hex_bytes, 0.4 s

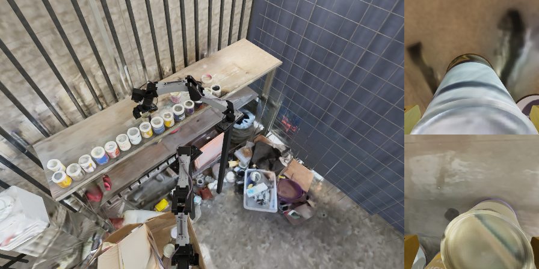R -377 1155 985, -36 93 7, 71 23 67, 94. L -93 1489 173, 0 99 -15, -100 0 -1, 93. Camera 1816, 0 81 58, 100 0 0

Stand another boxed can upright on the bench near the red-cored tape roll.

8017F87F48037F68020007FE8047FA8007FC800000
